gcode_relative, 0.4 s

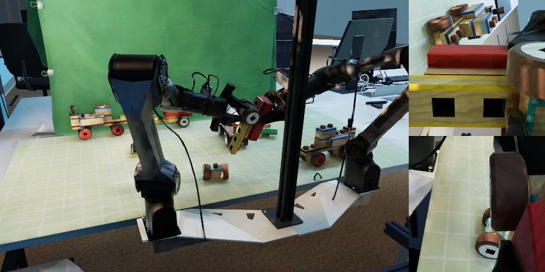R 146 -45 202, 11 88 -46, 98 -1 21, 52. L 140 16 220, 4 -96 -27, -23 -27 94, 31. Camera -689 424 499, 88 -31 -36, -33 -94 0

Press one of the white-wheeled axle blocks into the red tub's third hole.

T1 G91 G1 X9.6 Y-2.7 Z10.1 A1.1 B-1.2 C-1.9 S39.9
T2 G91 G1 X-2.1 Y-1.1 Z0.3 A-0.3 B-0.5 C-0.6 S52.4
